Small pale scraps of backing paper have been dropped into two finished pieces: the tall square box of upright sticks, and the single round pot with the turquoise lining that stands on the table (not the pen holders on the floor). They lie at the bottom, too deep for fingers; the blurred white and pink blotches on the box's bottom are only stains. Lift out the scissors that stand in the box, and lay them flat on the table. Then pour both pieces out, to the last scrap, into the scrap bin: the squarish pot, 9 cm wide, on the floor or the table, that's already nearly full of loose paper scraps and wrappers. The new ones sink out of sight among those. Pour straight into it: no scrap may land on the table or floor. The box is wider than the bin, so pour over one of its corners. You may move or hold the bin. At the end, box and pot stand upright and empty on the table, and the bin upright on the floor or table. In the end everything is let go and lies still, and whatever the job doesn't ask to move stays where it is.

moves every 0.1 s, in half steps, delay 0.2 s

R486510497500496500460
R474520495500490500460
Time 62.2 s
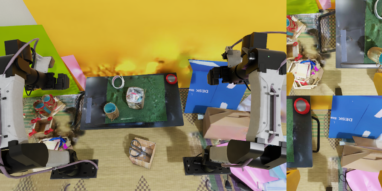C556 R583636360500588548600499503094 L408637357503591542600497500094

R453530490500482500471
R437532485504478502488
R443526485504480502494
R443530483504480502500
R439536485504478502500
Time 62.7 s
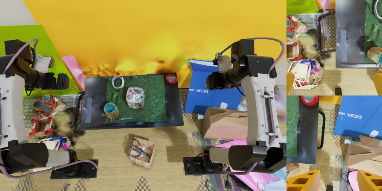C556 R573645358493589545599499516043 L408637357503591542600497500094

R433542481502476502500
R433544479502476504500
R433544479504476504500
R435544477504476504500
R435544477504476504500
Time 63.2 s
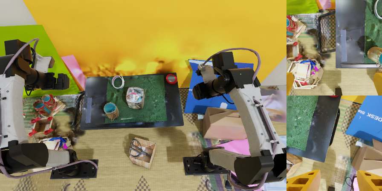C556 R561655355485589543595500533043 L408637357503591542600497500094

R435546477502478504500
R435546475502478504500
R437546473502478504500
R441546473502478504500
R441546473502478504500
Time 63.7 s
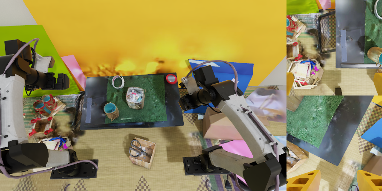C556 R545668349474589538585502552043 L408637357503591542600497500094

R441546473502478504500
R440546471502478504500
R440546469502478504500
R440548467502478504500
R442550467502478504500
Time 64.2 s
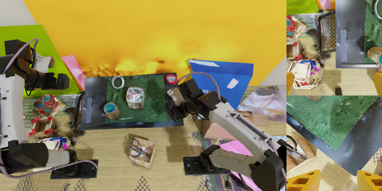C556 R532680343466588534574503567043 L408637357503591542600497500094

R444554467502478502500
R446554465500478502500
R446554463500478502500
R446554461500478502500
R448554457502478502500
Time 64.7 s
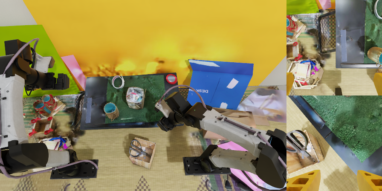C556 R521690337458586529562504579043 L408637357503591542600497500094

R450554457502478502500
R452554456502478502500
R452554456502478500500
R454556454502478500500
R454554454502478500500
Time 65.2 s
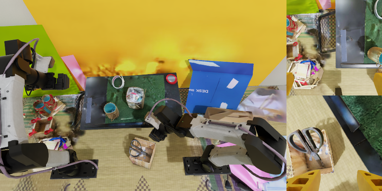C556 R509702328451585521545504589043 L408637357503591542600497500094

R456556454502480500500
R458554458502482502500
R466548466502486500500
R479534475502490498500
R479528485
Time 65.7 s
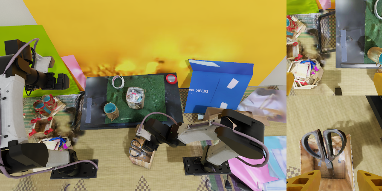C556 R499713319447583514530503595043 L408637357503591542600497500094

R478524491502496502500
R480524495
R484520495
R484514495
R484508497
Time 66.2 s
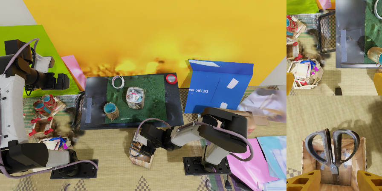C556 R496720317447584512527503596043 L408637357503591542600497500094

R484506501
R482506505
R478506507
R478504507
R478496507
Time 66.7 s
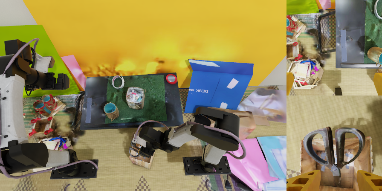C556 R495723316448584512527503596043 L408637357503591542600497500094

R476490507502500506500
R476486507504500508500
R476486507504500508500
R478486507502500506500
R480488505
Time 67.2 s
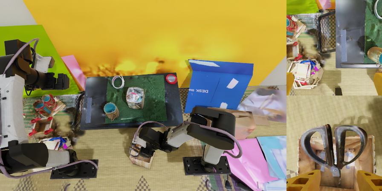C556 R495724316448584512527503596043 L408637357503591542600497500094

R480488505
R480488505
R480488505
R480488505
R482490505
R488494503
R494498500
R496498500
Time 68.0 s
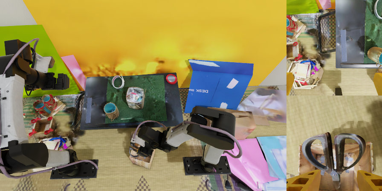C556 R493723317446583512527503596043 L408637357503591542600497500094

R494498500
R496498500
R496498500
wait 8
R494504494500498498500
R485506487500496496500
R482518491
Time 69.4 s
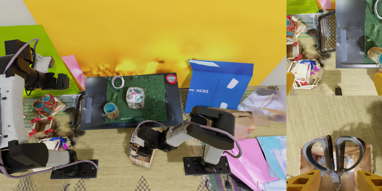C556 R492723317446583512526503597043 L408637357503591542600497500094

R480526499
R482532505
R482526505
R484520503
R488516503
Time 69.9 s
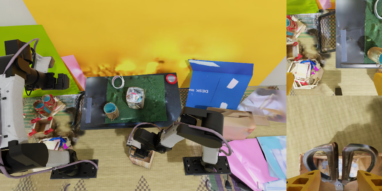C556 R488728316448585511525503597043 L408637357503591542600497500094

R488514503
R490514505
R490510503
R492510502
R492508502
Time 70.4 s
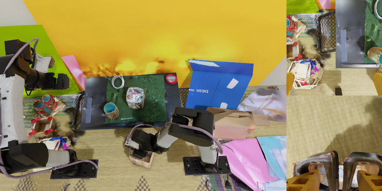C556 R486731317448585511525503597043 L408637357503591542600497500094

R494508502
R496504500
hold
hold
hold
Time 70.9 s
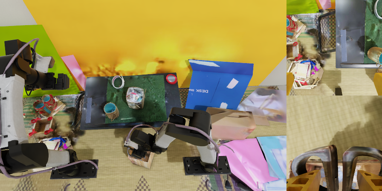C556 R485732317448584511525502597043 L408637357503591542600497500094

R498500500500500500460
R500500500500500500460
R500500500500500500475
R500500500500500500475
R500500500500500500475
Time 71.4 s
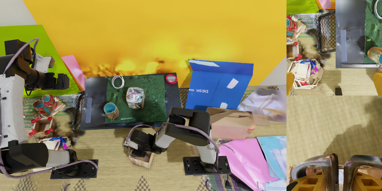C556 R485732317448584511525502597026 L408637357503591542600497500094

R494488502500500504490
R490476503500500508490
R480452507503500514490
R468428510505500522490
R468392508505500526490
R476372505505500526490
R476358497507494520490
R473354489509488514490
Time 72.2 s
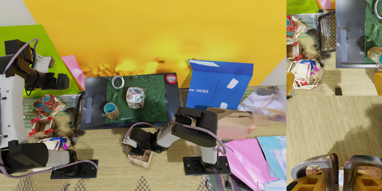C556 R482719318441579513525502597026 L408637357503591542600497500094

R472362493512482503490
R472370503516480499490
R491386518522476491490
R507398528525474485490
R524406539527472479490
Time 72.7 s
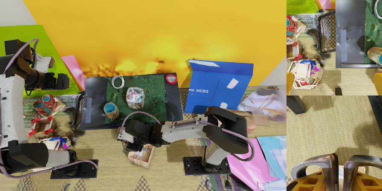C556 R481698316448585511515497599026 L408637357503591542600497500094

R533408548529470478490
R541418560529468478490
R547428564531466478490
R554448567529464476490
R558462571527464475490
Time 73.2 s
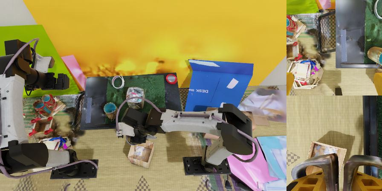C556 R489688322465593512496486599026 L408637357503591542600497500094

R562474575525462473490
R564484575522460469490
R566494573520458467490
R566504571518458463490
R568508571516458461490
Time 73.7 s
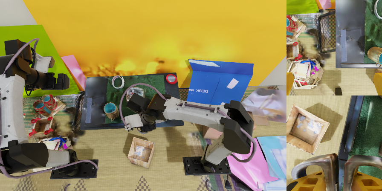C556 R501685335482597517472478594026 L408637357503591542600497500094

R568508571514458459490
R568512571512458459490
R568516571510458459490
R566524571510458459490
R566532569508460458490
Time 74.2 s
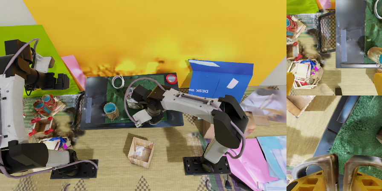C556 R514689349504598521445484582026 L408637357503591542600497500094

R555544557506466464490
R543548548505474474490
R540548532503480478490
R541538512499488480490
R536538504497492486490
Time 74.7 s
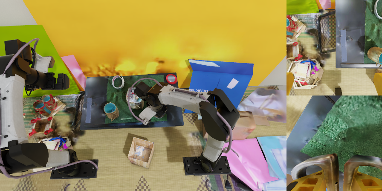C556 R520697359514595527430490571026 L408637357503591542600497500094

R530536502497496490490
R530538502498498492490
R530536498495500490490
R530530498496500492490
R528528501498500492490
